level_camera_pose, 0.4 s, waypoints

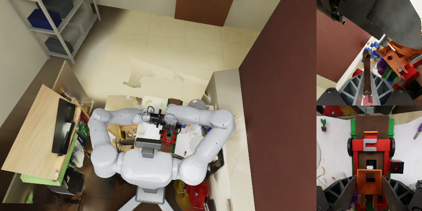R 110 1233 468, 2 100 -6, -98 3 21, 36. L 113 1227 550, 99 15 -3, -14 79 -59, 9. Camera 1355, 2 88 48, 100 -2 0
R528808367502600494402503521036 L528807388599515497486579441009

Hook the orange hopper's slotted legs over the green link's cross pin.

R528808367502600494402503522000 L528807387599513499489585449000
